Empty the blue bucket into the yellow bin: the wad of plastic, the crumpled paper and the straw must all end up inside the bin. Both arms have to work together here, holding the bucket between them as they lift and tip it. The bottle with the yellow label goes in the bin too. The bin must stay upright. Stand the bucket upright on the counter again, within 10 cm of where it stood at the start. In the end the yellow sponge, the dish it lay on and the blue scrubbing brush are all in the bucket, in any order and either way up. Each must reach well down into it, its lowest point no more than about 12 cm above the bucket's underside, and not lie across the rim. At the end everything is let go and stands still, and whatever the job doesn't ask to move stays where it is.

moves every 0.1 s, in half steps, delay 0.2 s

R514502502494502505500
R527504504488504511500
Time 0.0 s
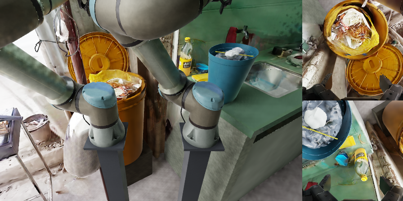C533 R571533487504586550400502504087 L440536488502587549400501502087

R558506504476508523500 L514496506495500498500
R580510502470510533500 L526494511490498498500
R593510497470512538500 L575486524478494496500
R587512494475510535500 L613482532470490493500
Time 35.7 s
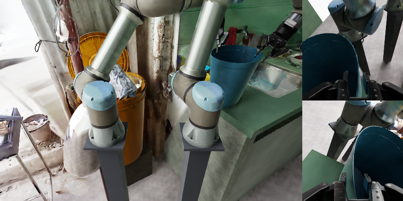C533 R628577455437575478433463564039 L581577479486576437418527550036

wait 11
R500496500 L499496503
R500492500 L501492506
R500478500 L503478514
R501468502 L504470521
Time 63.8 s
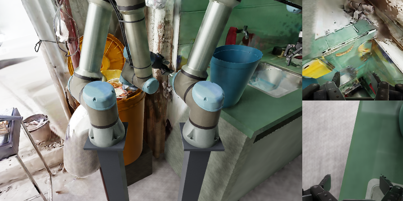C533 R682589451496597478437515577087 L531608501568548555471450581061

R561466365513518491500 L522532477532516506500
R557466365512516492500 L523532479531516504500
R553464363512516492500 L523532479530516505500
R550464362512514492500 L522530482530516505500
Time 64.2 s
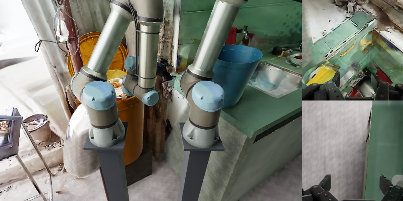C533 R693583427499599486448512584087 L535614497573539556481433572061

R550464360512514492500 L523530479530516505500
R547464359512514492500 L521530480531516504500
R544464358511512495500 L521530480531516504500
R540468358511512495500 L521530480530516505500
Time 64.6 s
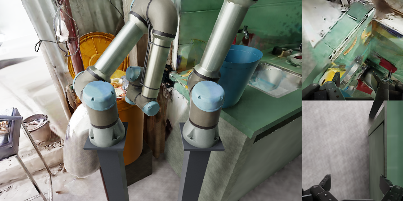C533 R702577402503600493456508590087 L539619494578531555490420559061

R538468359509510495500 L523530479529516503500
R538466359509510495500 L523530479530516505500
R536466360510508497500 L523532479531518504500
R534466361509508495500 L523532479532518506500
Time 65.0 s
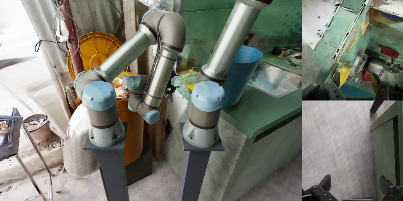C533 R710570377506600499463503593087 L543624490582523552497410544061

R522480412505506497500 L530542471541522506500
R509492461 L536550466550526506500
L533544467543524505500
L522532477531518504500
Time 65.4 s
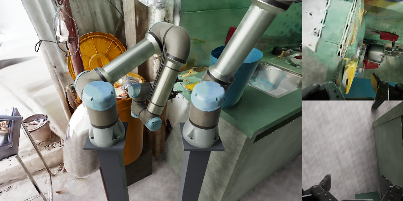C533 R715565356508600503467500595087 L548631485588514546505403522061

L509514491514506502500
L504506498507502501500
hold
hold
